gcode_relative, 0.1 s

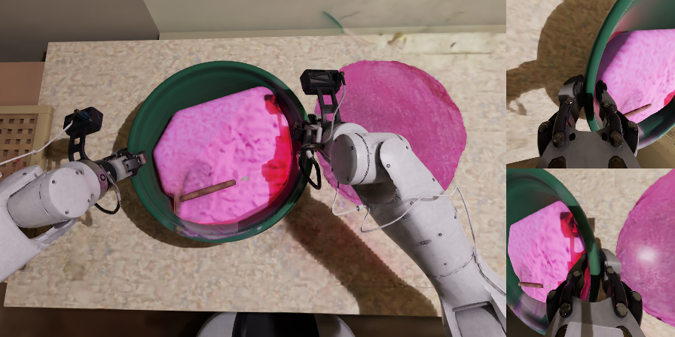R 581 -56 116, 52 36 -77, 15 -93 -33, 20. L 511 289 119, 50 -20 -84, 17 -93 33, 18. Camera 298 -1 854, 25 6 -97, 1 -100 -6

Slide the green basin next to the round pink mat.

T1 G91 G1 X-4.3 Y-3.1 Z0.3 A-0.2 B0.0 C0.0 S0.0
T2 G91 G1 X-4.3 Y-3.1 Z-0.3 A0.3 B0.0 C0.3 S0.0
